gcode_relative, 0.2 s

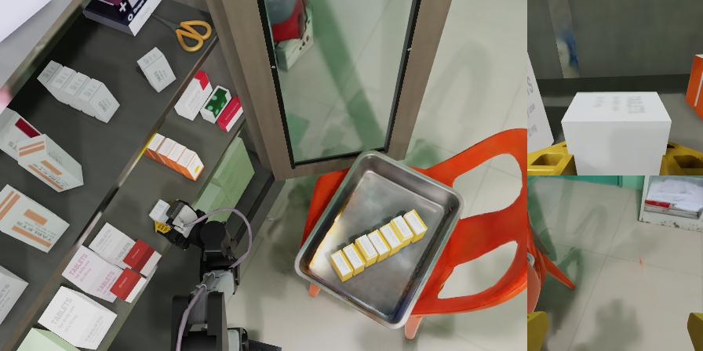R 279 -503 320, 84 1 -55, 2 -100 1, 94. L 264 451 192, 28 96 -2, 96 -28 -3, 40. Camera -3 -1 1289, 35 20 -92, 23 -96 -12

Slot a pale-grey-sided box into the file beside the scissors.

T2 G91 G1 X3.0 Y-19.0 Z35.5 A-0.3 B0.1 C-2.3 S0.0
